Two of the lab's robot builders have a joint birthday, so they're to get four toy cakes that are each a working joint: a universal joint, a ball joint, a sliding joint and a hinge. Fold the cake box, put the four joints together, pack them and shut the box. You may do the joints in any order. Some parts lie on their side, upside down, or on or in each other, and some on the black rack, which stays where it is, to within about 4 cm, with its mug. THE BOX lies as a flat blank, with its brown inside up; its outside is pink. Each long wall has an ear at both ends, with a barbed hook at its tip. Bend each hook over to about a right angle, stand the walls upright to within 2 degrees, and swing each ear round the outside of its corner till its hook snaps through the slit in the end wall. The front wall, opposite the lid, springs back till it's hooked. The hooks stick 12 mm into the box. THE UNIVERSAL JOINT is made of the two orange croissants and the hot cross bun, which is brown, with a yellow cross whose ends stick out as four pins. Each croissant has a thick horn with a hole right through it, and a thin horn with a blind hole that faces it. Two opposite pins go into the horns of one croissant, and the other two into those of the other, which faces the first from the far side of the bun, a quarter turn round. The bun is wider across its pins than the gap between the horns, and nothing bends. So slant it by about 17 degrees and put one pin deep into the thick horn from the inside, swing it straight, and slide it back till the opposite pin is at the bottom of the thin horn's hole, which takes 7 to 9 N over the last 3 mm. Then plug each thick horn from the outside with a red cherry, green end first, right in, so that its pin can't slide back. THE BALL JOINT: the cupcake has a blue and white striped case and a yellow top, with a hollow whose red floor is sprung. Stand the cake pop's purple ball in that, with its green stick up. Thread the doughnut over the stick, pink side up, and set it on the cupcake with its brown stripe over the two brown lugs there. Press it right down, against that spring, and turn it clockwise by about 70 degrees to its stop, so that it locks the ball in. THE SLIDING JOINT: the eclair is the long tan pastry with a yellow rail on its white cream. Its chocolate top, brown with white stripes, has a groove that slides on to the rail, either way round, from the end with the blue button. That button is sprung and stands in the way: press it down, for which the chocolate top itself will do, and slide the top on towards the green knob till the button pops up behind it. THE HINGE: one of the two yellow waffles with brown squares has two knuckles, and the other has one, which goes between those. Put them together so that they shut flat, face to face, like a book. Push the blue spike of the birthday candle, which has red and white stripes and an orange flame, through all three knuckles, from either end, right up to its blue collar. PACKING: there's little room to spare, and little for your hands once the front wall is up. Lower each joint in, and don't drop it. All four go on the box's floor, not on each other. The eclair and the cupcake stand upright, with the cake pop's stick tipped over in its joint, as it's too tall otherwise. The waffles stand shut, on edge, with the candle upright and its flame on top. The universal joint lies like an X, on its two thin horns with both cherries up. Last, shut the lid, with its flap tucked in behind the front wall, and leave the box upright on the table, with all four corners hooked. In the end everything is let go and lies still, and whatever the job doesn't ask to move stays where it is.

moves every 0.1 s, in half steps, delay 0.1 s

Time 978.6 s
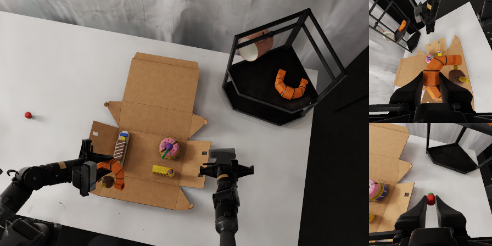C574 R533789310509571570599488499021 L447761297573562528489552415036

R420436534539482532490 L497494506
R417438528535480534490 L497494506
R438454516524484524490 L497494506
R433458506520480524490 L497494506
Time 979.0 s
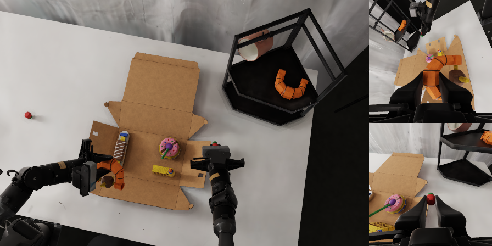C574 R522782316493557582600504506021 L447761297573562528489552415036

R426456501519480530490 L498494504
R438462498516482524490 L498494504
R430460493516478526490 L500494504
R423458486513476529490 L499492506
